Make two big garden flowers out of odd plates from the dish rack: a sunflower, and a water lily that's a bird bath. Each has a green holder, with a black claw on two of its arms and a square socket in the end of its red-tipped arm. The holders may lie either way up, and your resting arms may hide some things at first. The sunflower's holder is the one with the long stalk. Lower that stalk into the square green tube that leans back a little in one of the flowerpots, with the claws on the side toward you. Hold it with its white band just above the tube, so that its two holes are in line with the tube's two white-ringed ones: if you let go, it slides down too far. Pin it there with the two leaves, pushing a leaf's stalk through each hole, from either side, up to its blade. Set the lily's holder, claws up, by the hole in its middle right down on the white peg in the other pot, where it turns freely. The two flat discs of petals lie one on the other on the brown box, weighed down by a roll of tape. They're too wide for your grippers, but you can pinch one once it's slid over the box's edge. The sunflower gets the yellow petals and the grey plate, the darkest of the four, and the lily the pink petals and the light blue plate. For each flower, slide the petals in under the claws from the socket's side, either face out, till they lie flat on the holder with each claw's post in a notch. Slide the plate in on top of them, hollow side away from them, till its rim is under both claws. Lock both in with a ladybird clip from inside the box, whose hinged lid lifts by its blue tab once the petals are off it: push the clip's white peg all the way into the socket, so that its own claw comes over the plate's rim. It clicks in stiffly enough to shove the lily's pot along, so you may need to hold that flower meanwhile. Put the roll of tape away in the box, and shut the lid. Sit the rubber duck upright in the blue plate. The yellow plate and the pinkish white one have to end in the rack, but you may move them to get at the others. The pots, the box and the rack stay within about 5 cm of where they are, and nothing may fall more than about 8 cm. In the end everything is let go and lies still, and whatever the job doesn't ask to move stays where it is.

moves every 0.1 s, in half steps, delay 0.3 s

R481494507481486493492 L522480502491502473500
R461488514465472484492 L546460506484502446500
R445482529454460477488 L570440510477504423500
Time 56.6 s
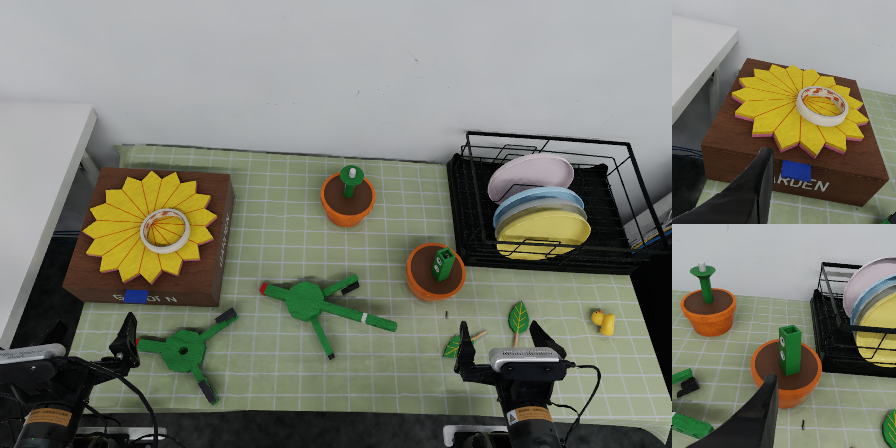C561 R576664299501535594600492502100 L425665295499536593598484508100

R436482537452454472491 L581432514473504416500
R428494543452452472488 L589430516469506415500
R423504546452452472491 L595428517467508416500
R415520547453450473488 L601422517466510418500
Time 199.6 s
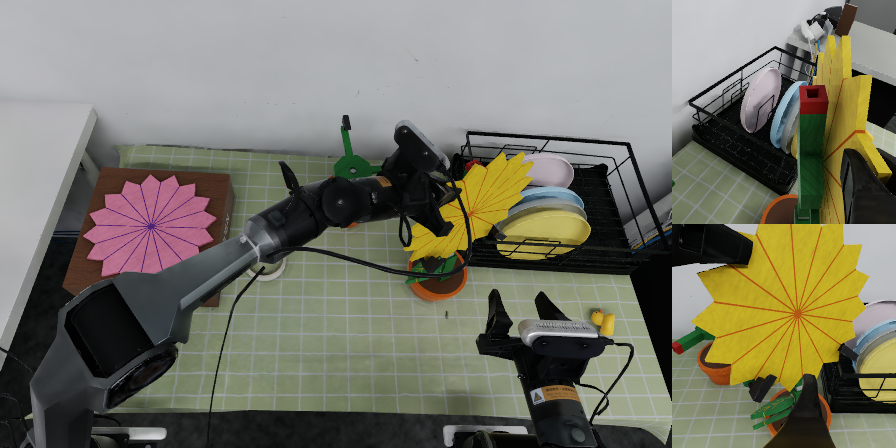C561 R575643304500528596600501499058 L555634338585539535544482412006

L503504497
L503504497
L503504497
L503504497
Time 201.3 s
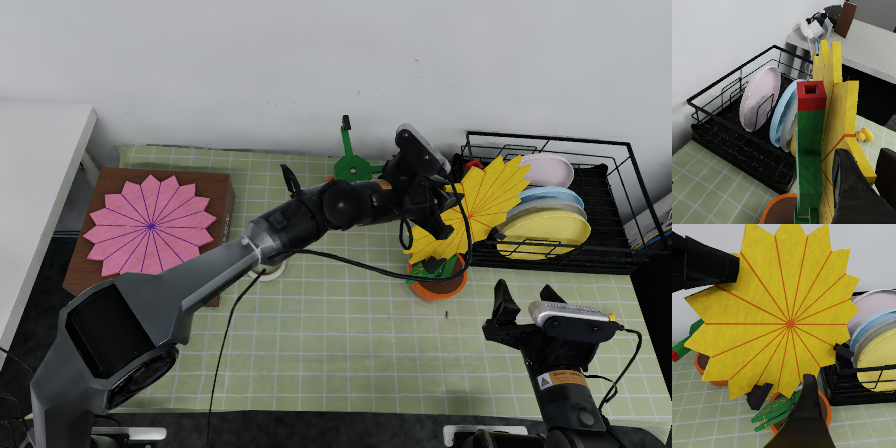C561 R579639309506539592598513489055 L556634338585539535544483412020

R557512580465536561492 L474492495
R563518581469536562494 L453480483
R571528581472538565491 L433478478496502501500
R577534583474538566494 L425474478495502503500
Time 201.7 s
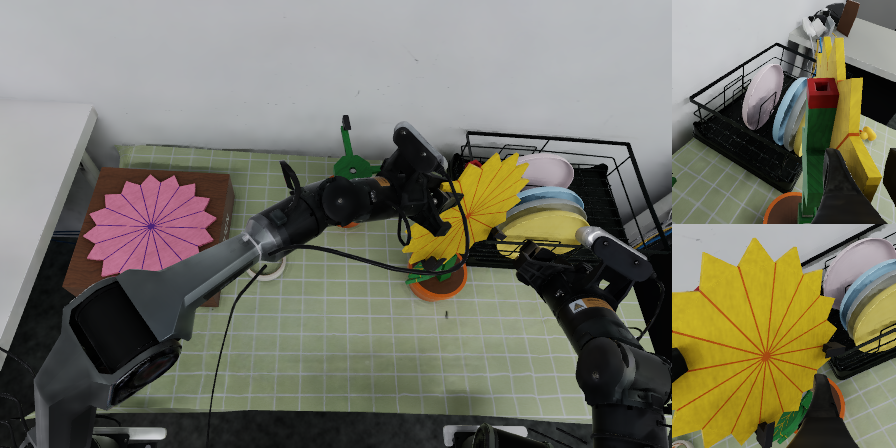C561 R588638321509561579585537462043 L555636339585540535545482412027

R588542580478536567492 L412496487483500510500
R596546575482536568494 L402518494471498517500
R604556567486536569491 L385542504460490526494
R608562562488536569494 L374554507456484532494
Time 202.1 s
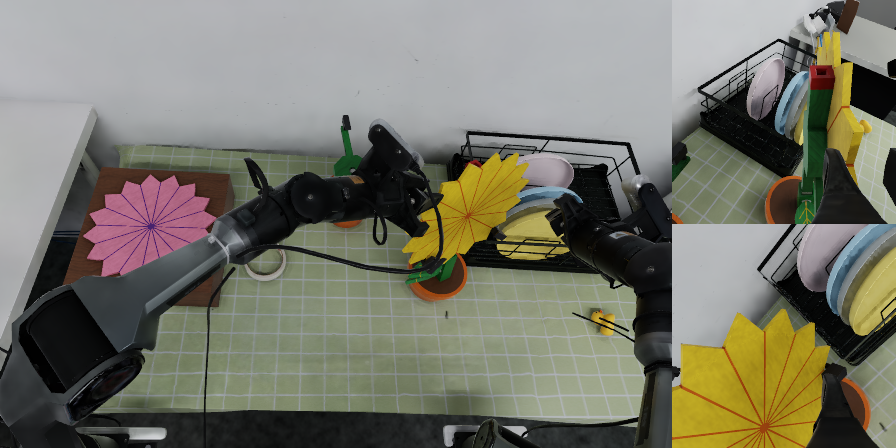C561 R602643336501574567557555438032 L543632337584543534545480413027

R606568553491534564493 L352560520462476535494
R600572545496532561495 L336564532467472539500
R557564540499520541500 L345556537478474535500
R521554537500510525500 L362546535483478531500
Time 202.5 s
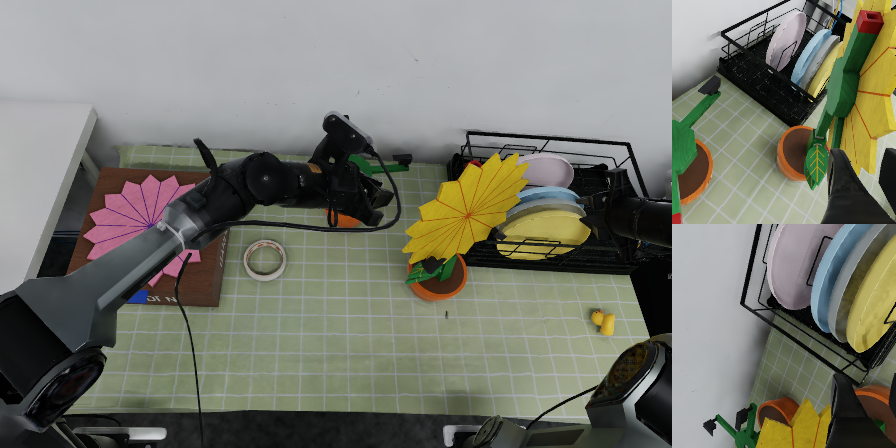C561 R621653347487578562520563425022 L523639339574561529555470422020

R497534528501504513500 L371538534490480528500
R494520523502502507500 L371536532493480527500
R496508515 L365536532495482526495
R497504510 L359536532497482526495
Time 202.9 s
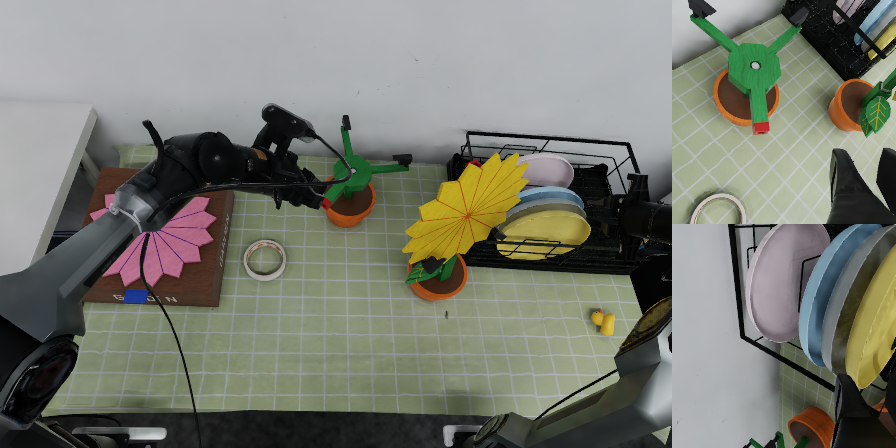C561 R629664352480576562502563423019 L500646346557576532570475434019

R498502506 L356536527497482526500
R499502504 L355536523497484528500
R499502504 L357536517495484528500
R499502504 L358538513491484525500
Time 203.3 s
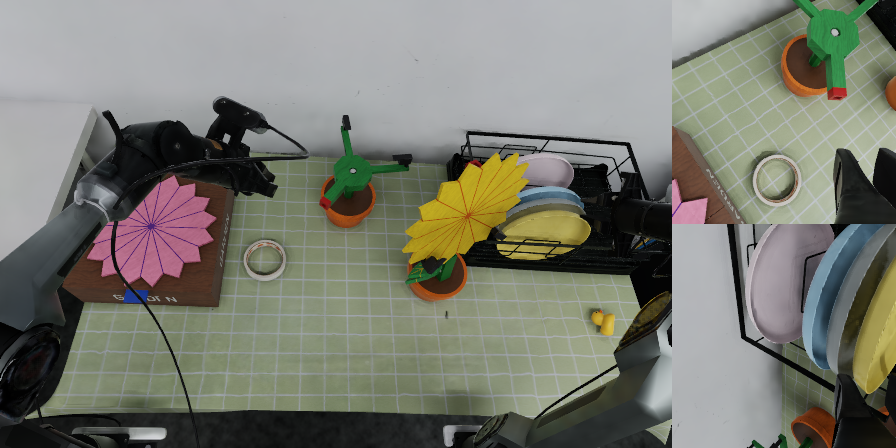C561 R628664354480576562501564423019 L478652353543583537581484443014

L359544508487482524495
L362550504486480521495
L361562502482478520500
L359568499479476517500
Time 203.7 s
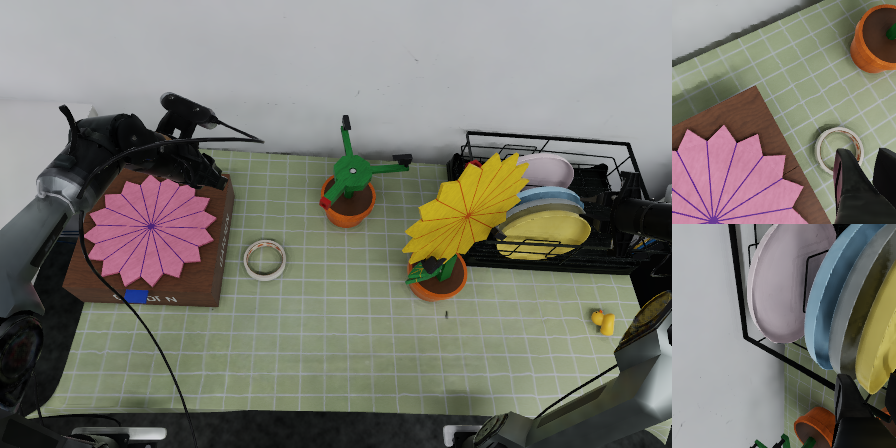C561 R628665355479575563500564423019 L455657357528588539588493452012

L358574495477474515500
L361578492476472512500
L365582486475470510500
L368584481475470508500
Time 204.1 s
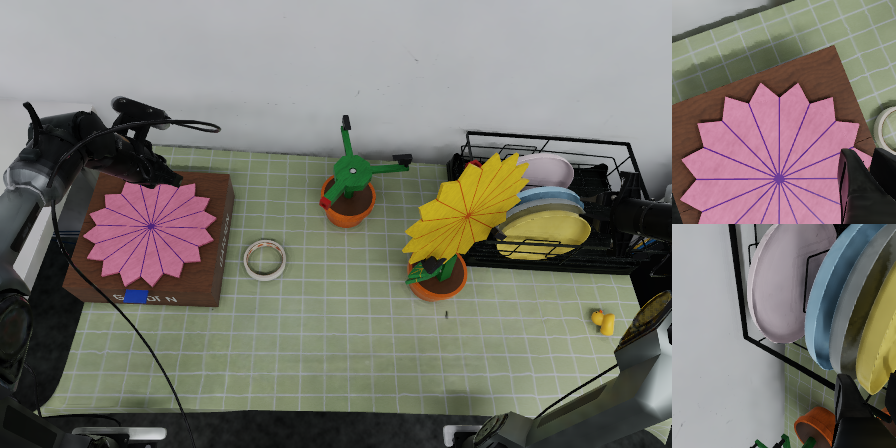C561 R628665355479575563500564423019 L432666359514593535594498466009

L370582475476468506500
L371578471476466504500
L382570470481468503490
L391564466481470503490
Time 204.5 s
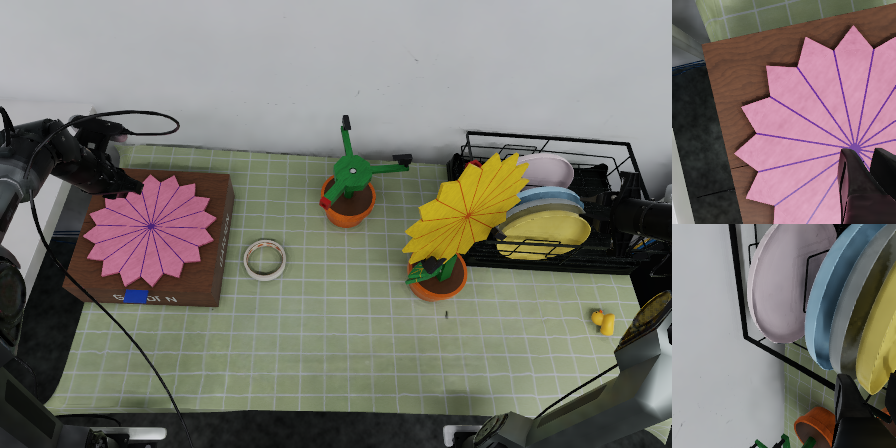C561 R628665355479575563500564423019 L411679357505597524598499482009

L422546473487480503500
L447530482491486502500
L472514490495492503500
L484506498498496501500
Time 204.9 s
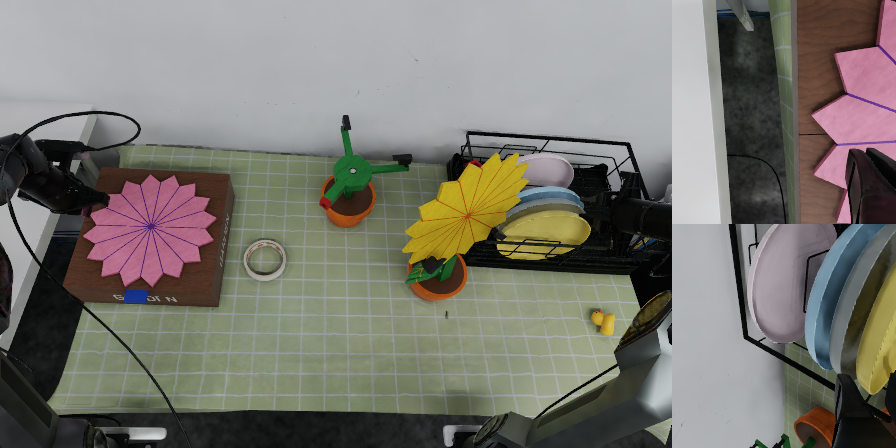C561 R628665355479575563500564423019 L393690352501599514600499498000

L490502499
L492502500
L492502498
L492502498
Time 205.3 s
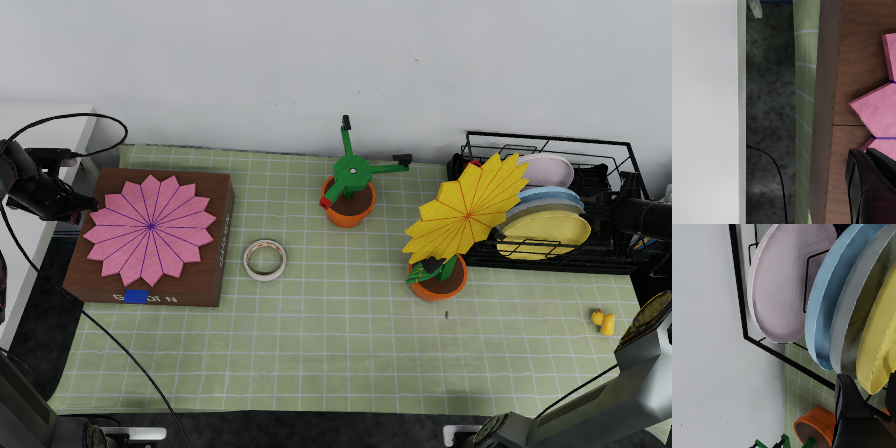C561 R628665355479575563500564423019 L391692351501599513600499501000

L494502498
L496502499
hold
hold
hold
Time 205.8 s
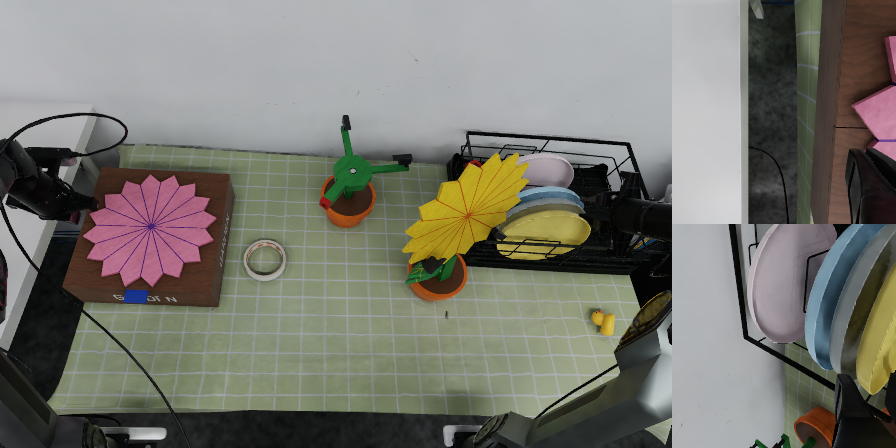C561 R628665355479575563500564423019 L390692351500599513600500500000

hold
R499504504
R498510508
R498510508
R499512510
R497512510
R498510508
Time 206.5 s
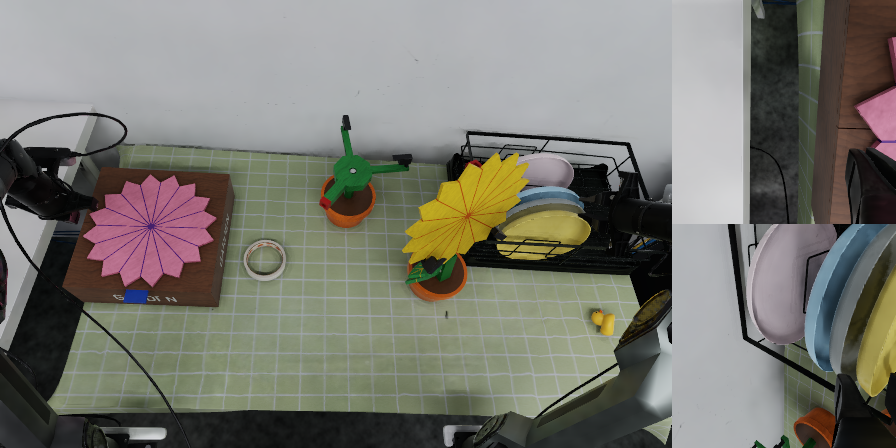C561 R628666355479575563500564423019 L390692351500599513600500501000

R498510508
R497512510502502501500
R497512510
R498514508
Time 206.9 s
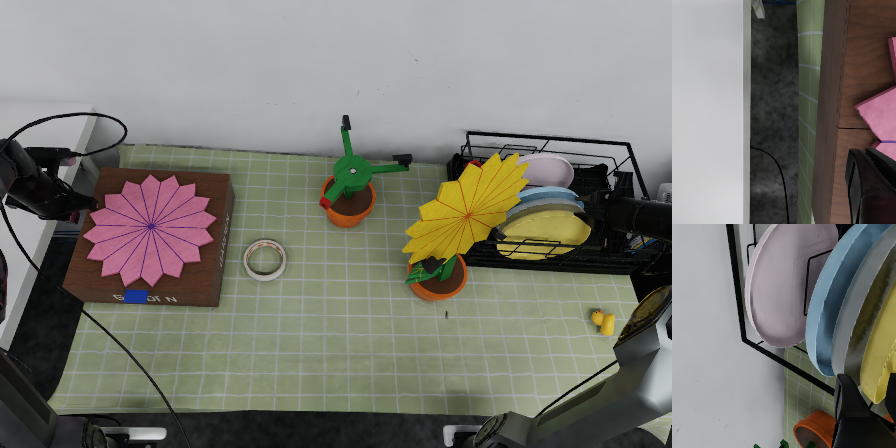C561 R628667357479575563500564423019 L390692351500599513600500501000

R494518507
R495518505
R495518505
R495520505
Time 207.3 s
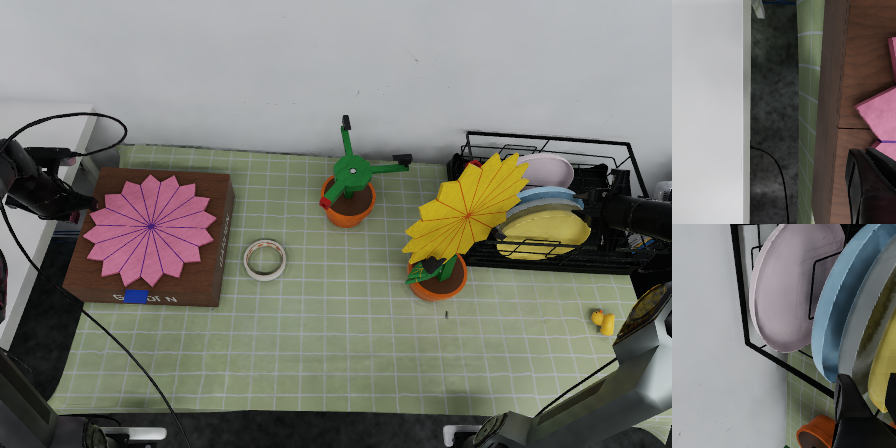C561 R628669359480574564500565424019 L390692351500599513600500501000

R495518505
R495518505499502502500
R494518507
R495516505
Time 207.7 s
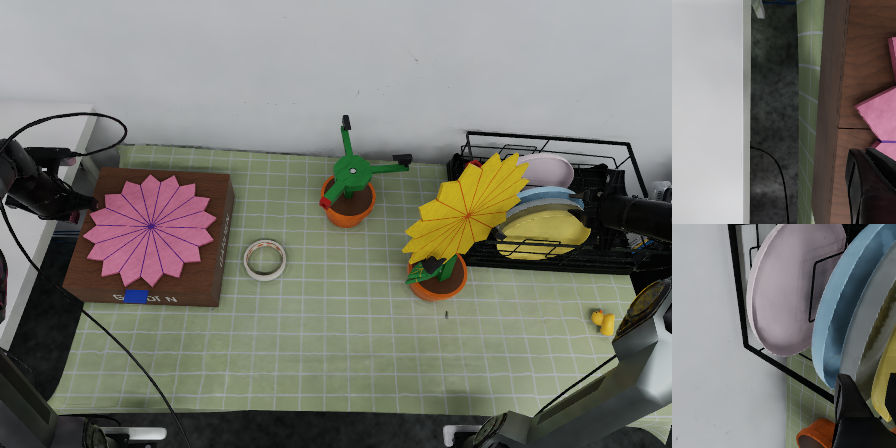C561 R627671360480574564500565424019 L390692351500599513600500501000

R493518504
R492518506
R495516505
R495516505
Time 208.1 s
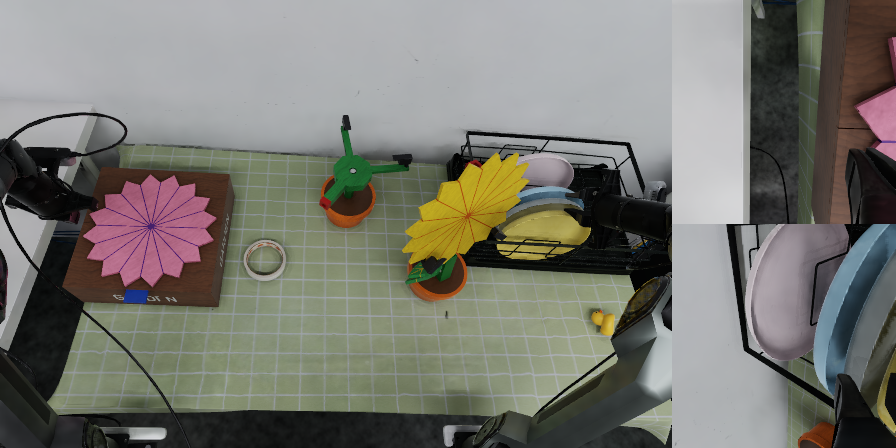C561 R627673362480574564500566425019 L390692351500599513600500501000

R495516505
R495512505
R497512505
R496514507
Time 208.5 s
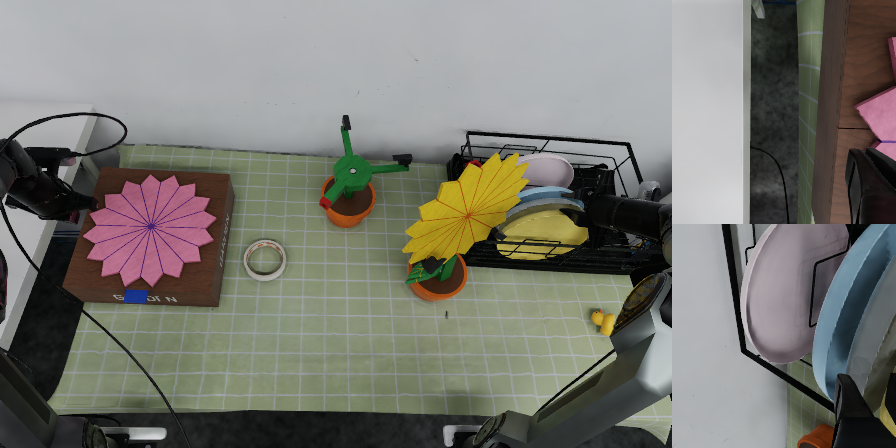C561 R626675363480574564499565424019 L390692351500599513600500501000

R497512505
R496510507
R495510509
R496510507
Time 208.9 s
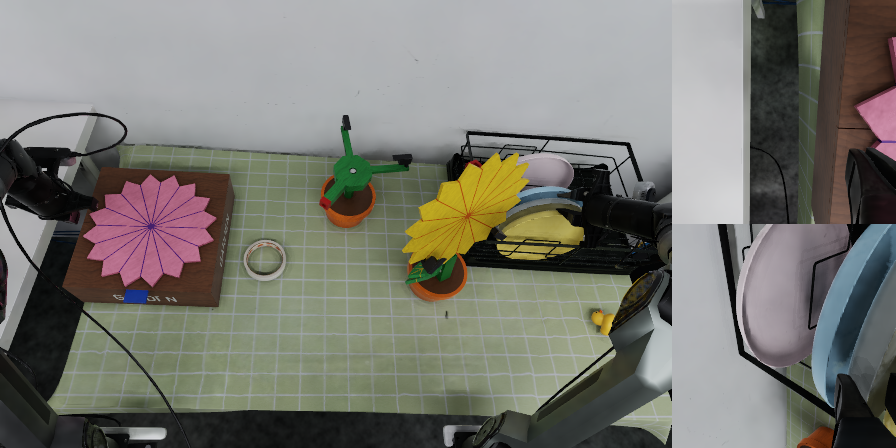C561 R626677364480574564499565424019 L390692351500599513600500501000

R497508503
R498506499
R501504498
R501504498
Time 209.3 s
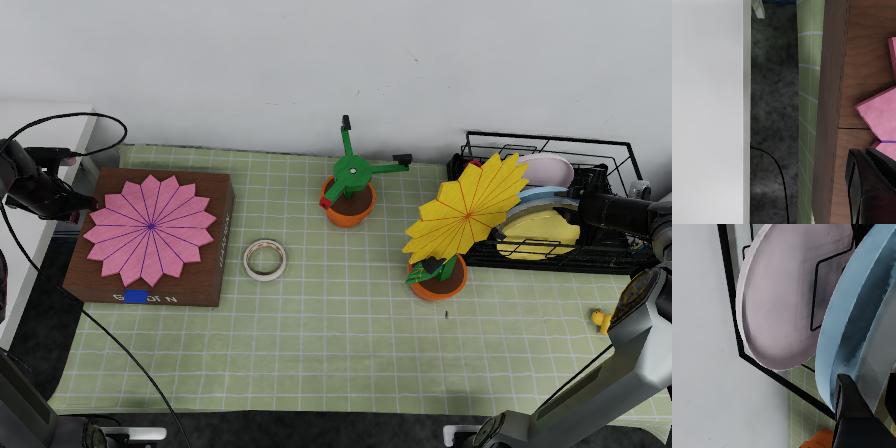C561 R625678366480574564499565424019 L390692351500599513600500501000

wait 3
R500502500500500500495
R500500500500500500495
R500500500500500500494
R500498500500500500495
R500498500500500500495
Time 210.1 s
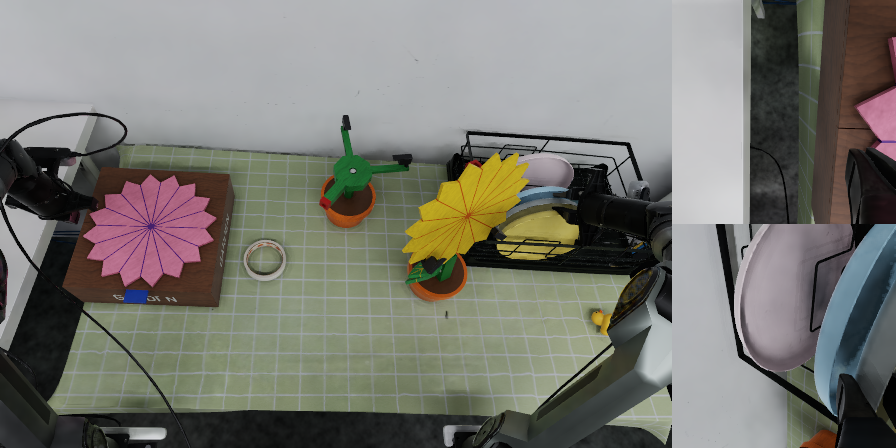C561 R625679366480574564499565424015 L390692351500599513600500501000

R500498500500500500495
R500498500500500500495
R500498500500500500495
R500498500500500500495
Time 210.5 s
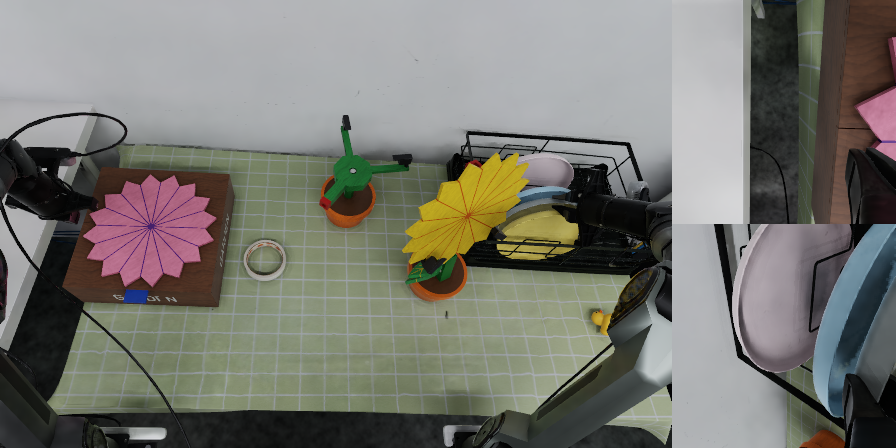C561 R625679366480574564499565424010 L390692351500599513600500501000

R500498500500500500507
R500486500502502499500
R500476500504502499500
R500460500515502498500
R500446500527502499500
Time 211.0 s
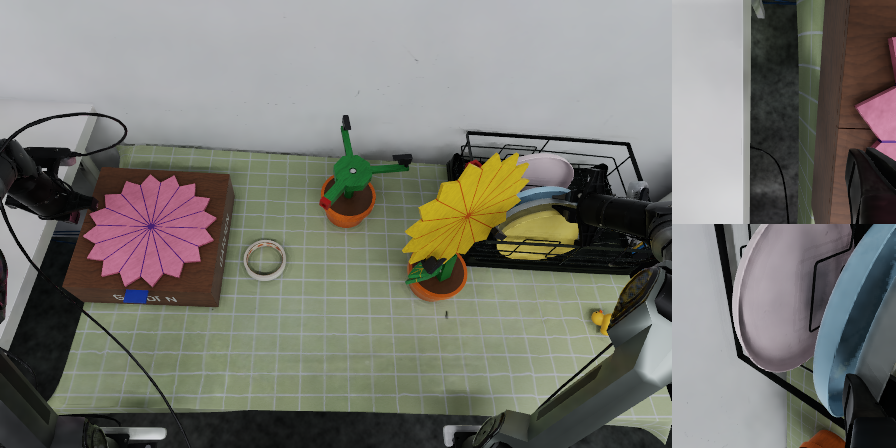C561 R625679366480574564499565424010 L390692351500599513600500501000

R502432501542502497500
R505426503551502497500
R505420503557500495500
R505414505561500496507
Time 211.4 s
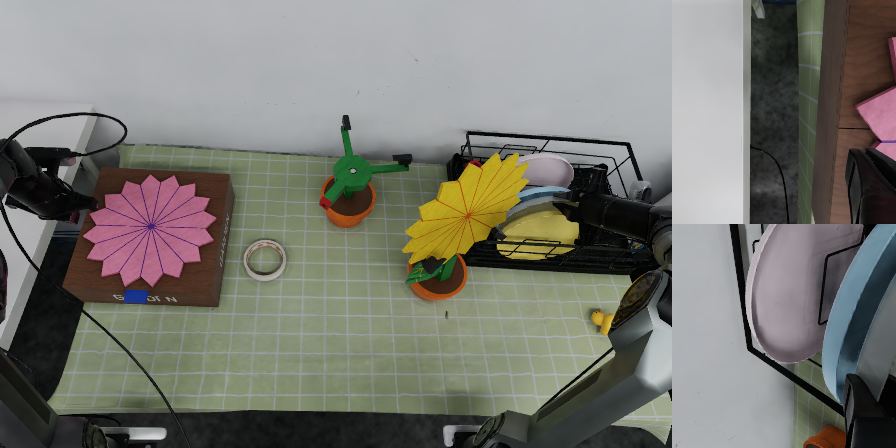C561 R624674366479567571498572431008 L390692351500599513600500501000

R500398506549500495500
R498380508536500495500
R494370509523498498507
R492370508517496498500
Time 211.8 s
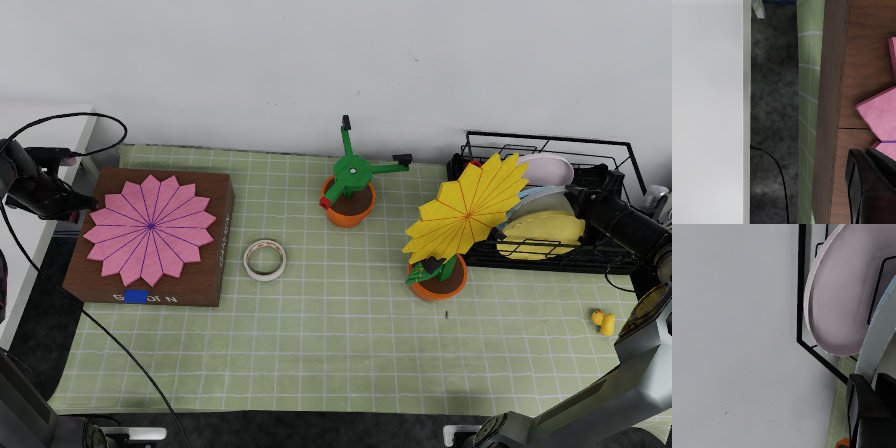C561 R626665366482546587498588453005 L390692351500599513600500501000

R493400504510496501500
R492432500506496500500
R492460498
R494474498
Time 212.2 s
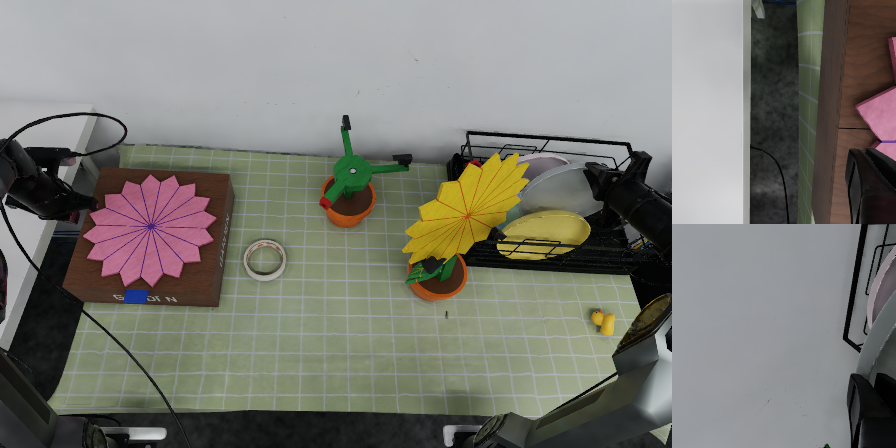C561 R626647368483537591499592462004 L390692351500599513600500501000

R496476499
R494476498
R494478498
R494478498
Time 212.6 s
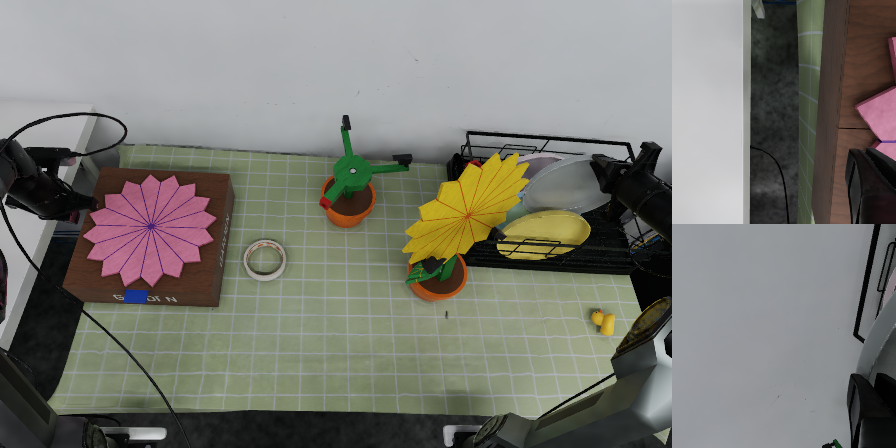C561 R626645368482538591498592462004 L390692351500599513600500501000

R496480499
R498486499
R501492498
hold
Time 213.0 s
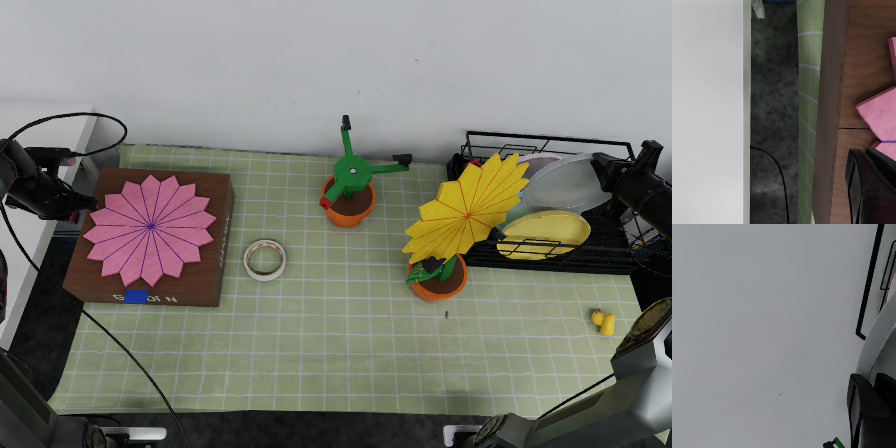C561 R625644368481536591499593463004 L390692351500599513600500501000

hold
hold
hold
R486456492507500489490
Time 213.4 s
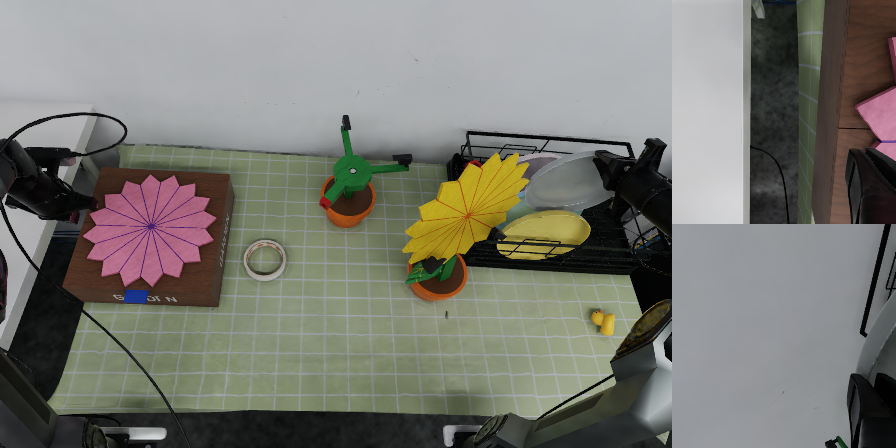C561 R626643368481536591499593463004 L390692351500599513600500501000

R473412484513498481496
R459384475518496472497
R452378470519496470497
R447384467519496470497
R446390463519496470497
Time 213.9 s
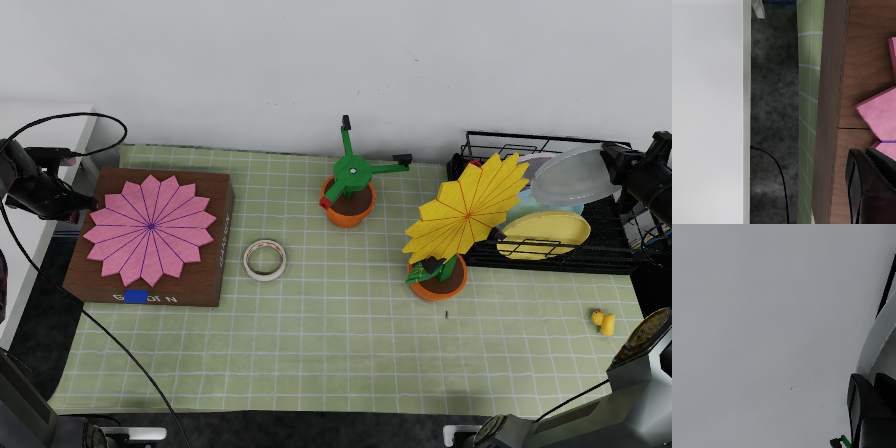C561 R623630366483531594508595470004 L390692351500599513600500501000

R443400460517496469497
R439410459516496471497
R432428459511496474497
R430444458509494475497
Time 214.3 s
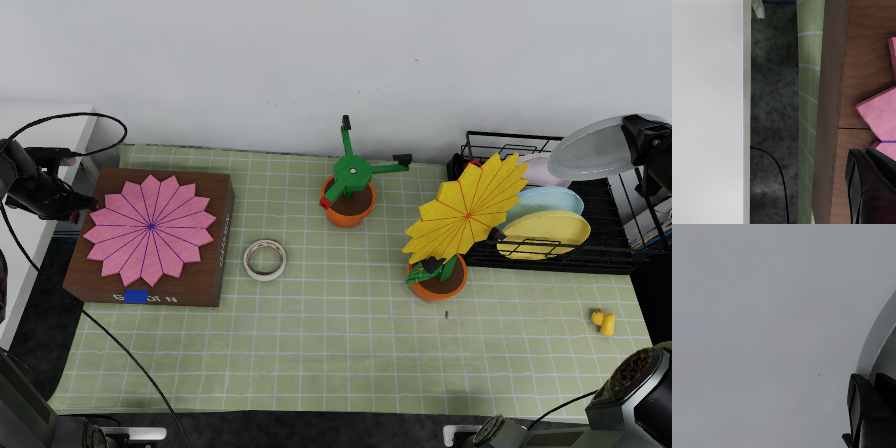C561 R614608359485522597525595483004 L390692351500599513600500501000

R422468458504492478497
R416484457499492481497
R411510455492490483497
R409530455487488486497
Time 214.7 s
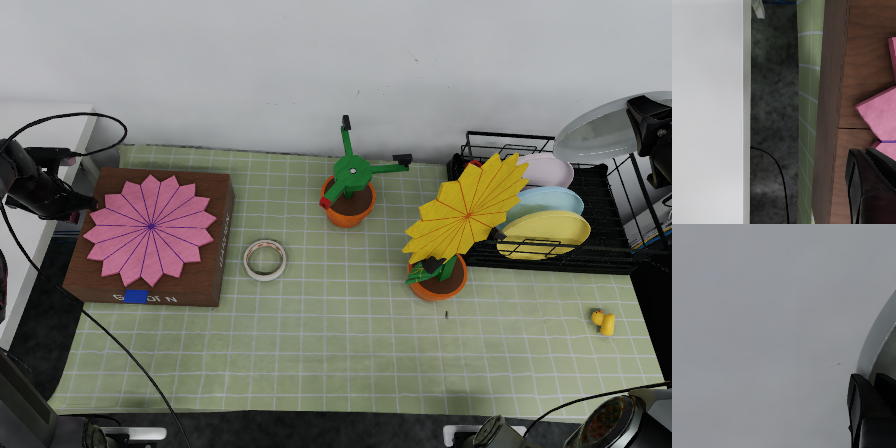C561 R601595351483516597540591491004 L390692351500599513600500501000

R413556454481488487497
R415574454476488489497
R427582457474490489497
R438580461476490487497
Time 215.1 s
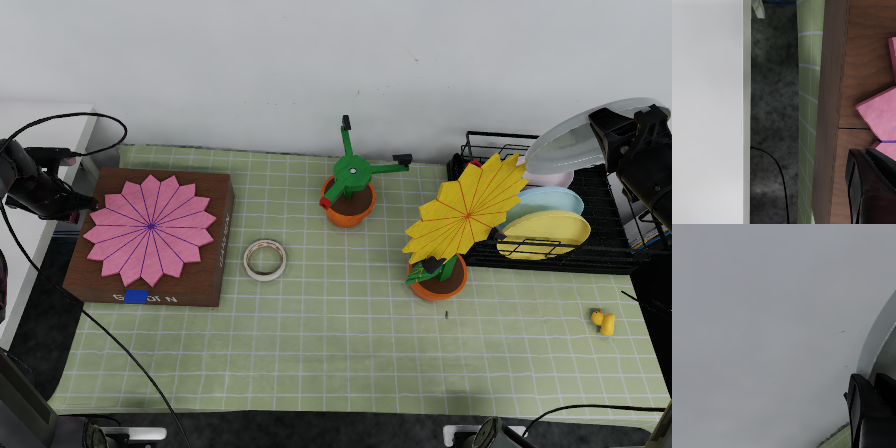C561 R583597342476523594549587491004 L390692351500599513600500501000

R441590464476484481497
R438604462473478476497
R444602485475476477497
R451594505477476477497
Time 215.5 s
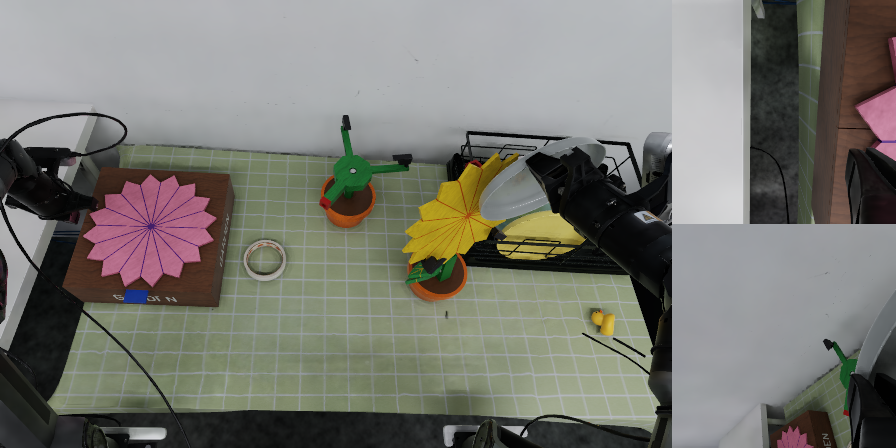C561 R569610334468539586556581484004 L390692351500599513600500501000

R469568529488486484497
R484552545494496492497
R496536545
R501524535501506496497
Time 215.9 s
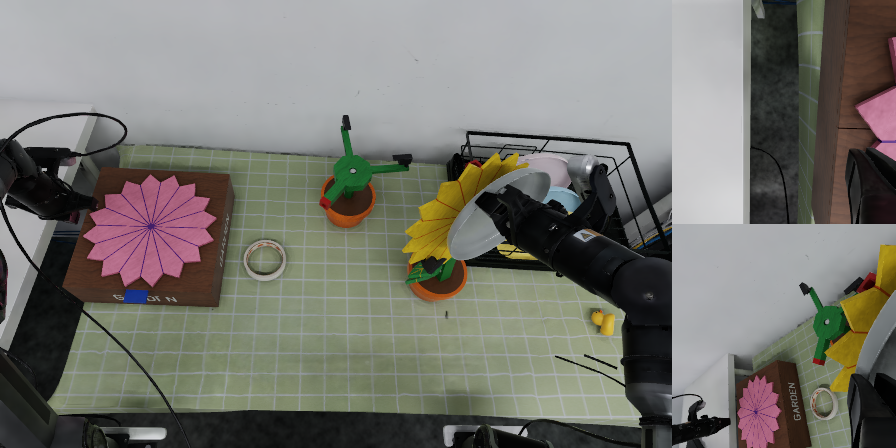C561 R558624330459554574568572485004 L390692351500599513600500501000

R506518524503506497497
R507514519501506496497
R508514517
R508510515
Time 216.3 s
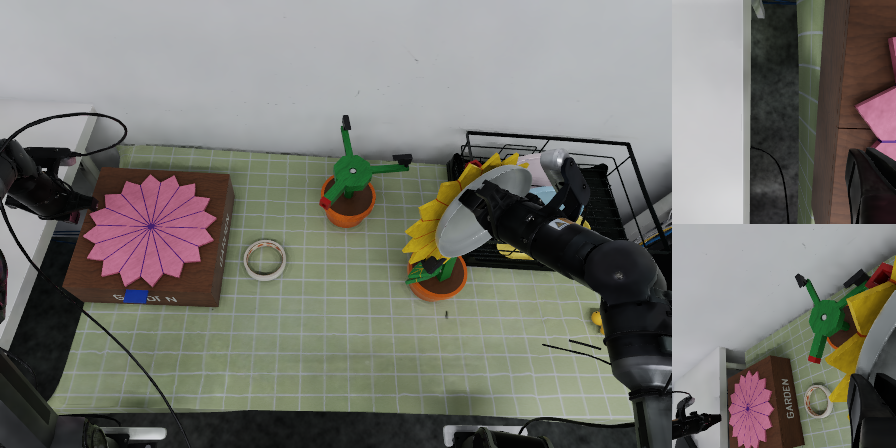C561 R556627334460554573568572484004 L390692351500599513600500501000

R508510515
R508510515
R507508512
R504506507
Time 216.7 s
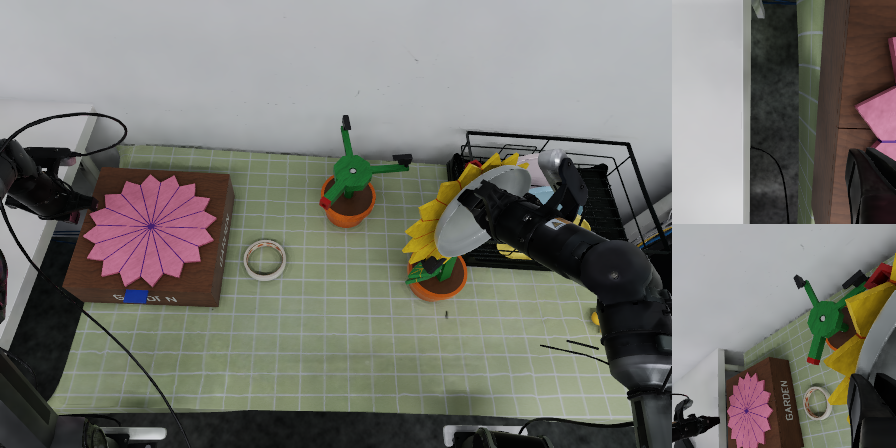C561 R556628335460555573568571484004 L390692351500599513600500501000

R501504502
hold
hold
hold
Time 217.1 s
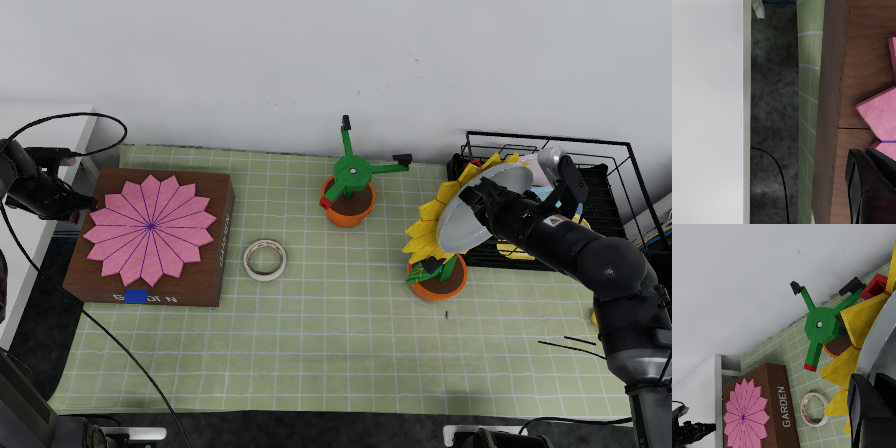C561 R557629336462555574569571483004 L390692351500599513600500501000

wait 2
R497506503501502502497
R494512507501504502497
R497518505
R499520502
R501524498
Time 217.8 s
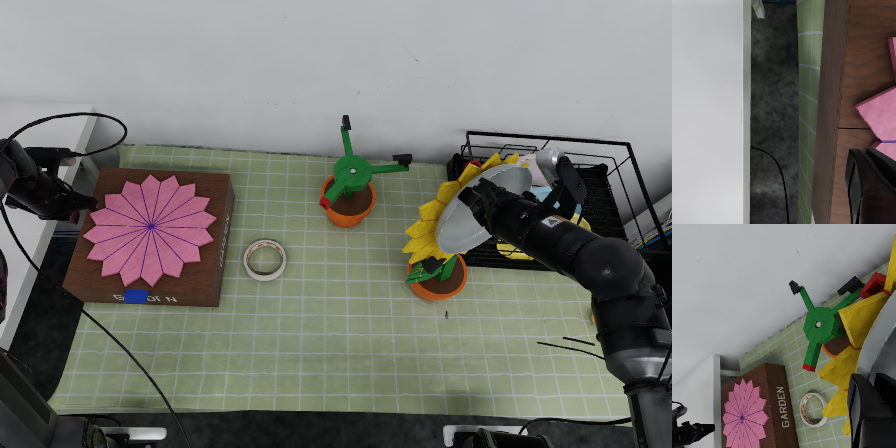C561 R557630336462555575569571483004 L390692351500599513600500501000

R501524496
R501524496
R503524495
R503512497
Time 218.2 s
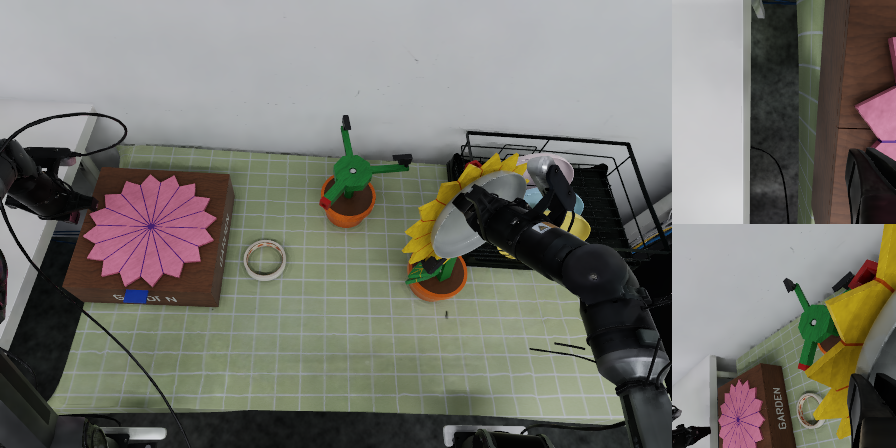C561 R556635336463555575569571482004 L390692351500599513600500501000

hold
hold
hold
hold
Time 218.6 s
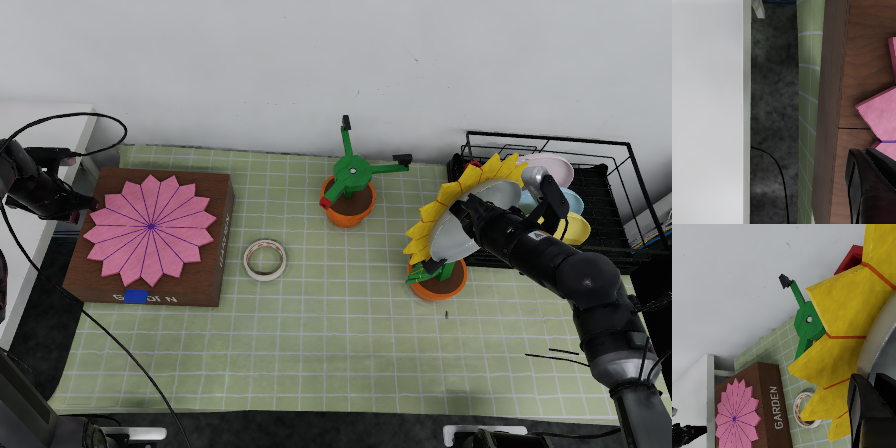C561 R556638336462555575568571482004 L390692351500599513600500501000

hold
hold
hold
R501498498501500498514 L502514501
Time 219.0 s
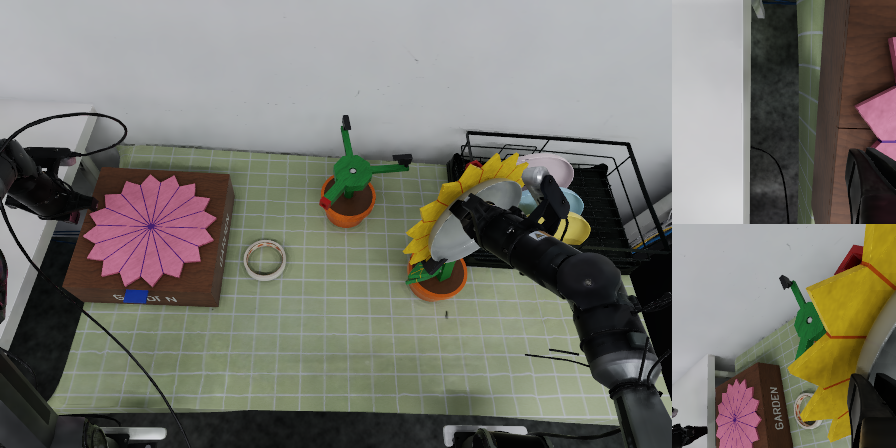C561 R557638336462554575568571482004 L390692351500599513600500501000

R500500500500500500507 L506528500500498500500
R500500500500500500511 L510536501
R499502498500500500506 L510542501
R511484474 L516536502
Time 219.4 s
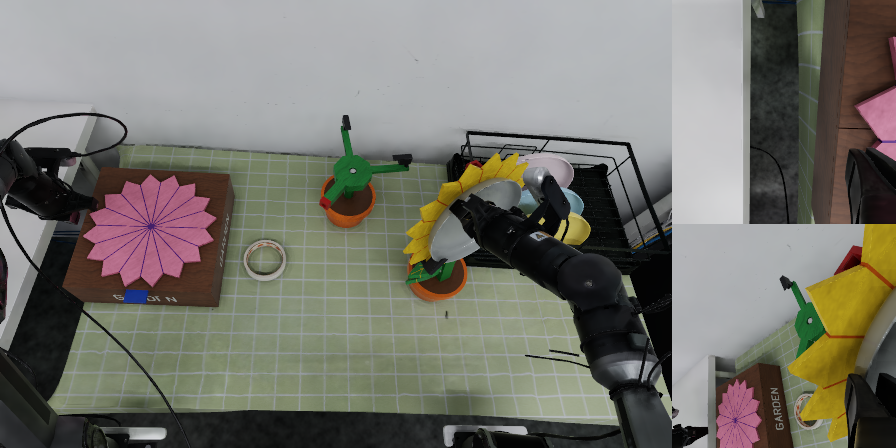C561 R557638336463554575568571483012 L390693351500599512600499501000

R524468449 L524530504502498501500
R550478453492506506500 L536520504
R564496470489510511500 L545512504
R586520503485516517500 L557508503
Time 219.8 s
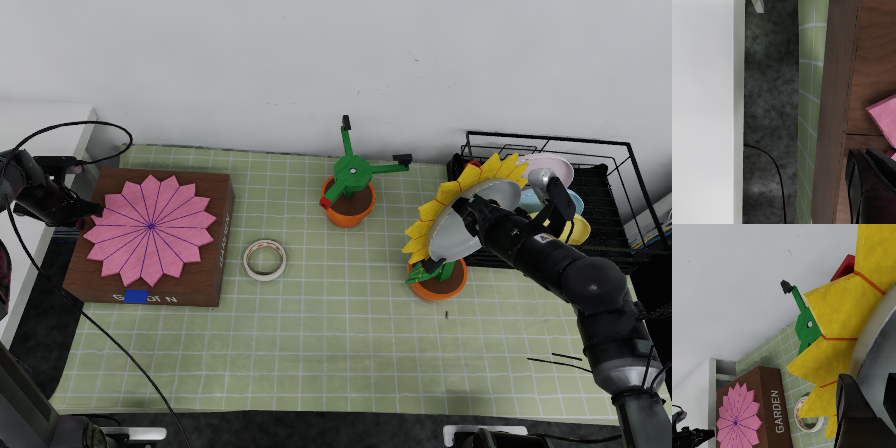C561 R560635333464553577568572483018 L391698350500599512600499503000

R597532524486520523500 L567502504
R607542541484524527500 L573498505
R613550549483528531500 L578498504
R615550552483528531500 L571498505
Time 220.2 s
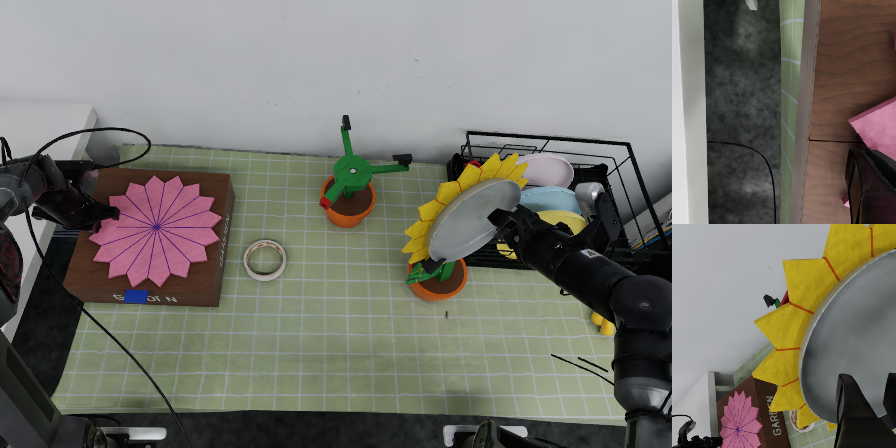C561 R574636331469555577561574471018 L399700351500599511600499503000

R616550552483528531500 L565500503
R616550552485530531500 L547498502
R616550552485530533500 L535500501
R616550552485532533500 L518498501
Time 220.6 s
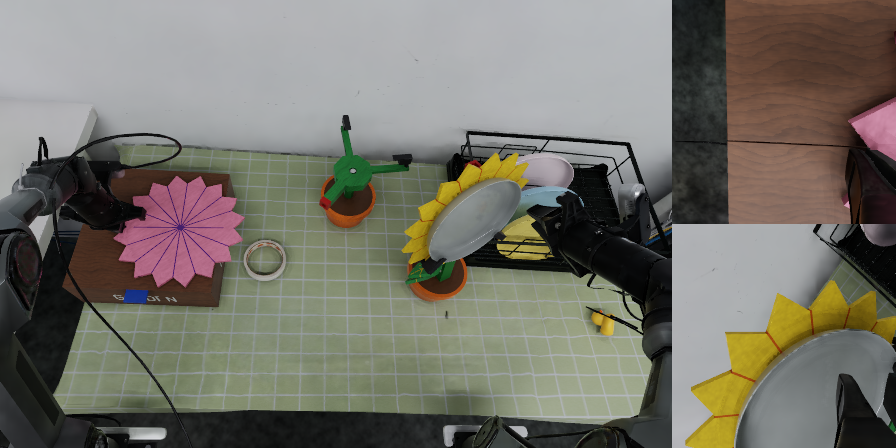C561 R595645339475559576542578453018 L410700351500599511600500503000

R618550553485532533500 L510498501
R609546548485530531500 L508498500
R600544544484528529500 L506498502
R569534529488518522500 L506498502
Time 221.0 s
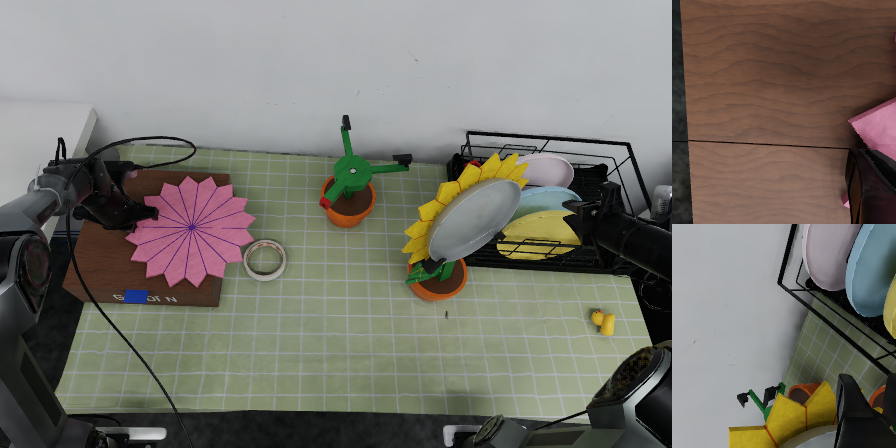C561 R616654348479562576519578441018 L414701351500599511600500504000

R543526518491512516500 L506498502
R514516508495504511500 L506498500
R501508502496500507500 L504498501
R494506500497498505500
